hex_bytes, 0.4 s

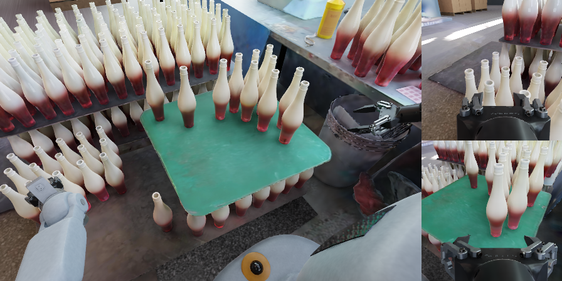R 451 498 546, -69 58 44, 54 0 84, 102. L -588 685 418, -72 44 53, 59 0 81, 59. Camera 705, 0 74 68, 100 0 0

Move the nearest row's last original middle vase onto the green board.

8008008008008008000008047678148217FA7F868F
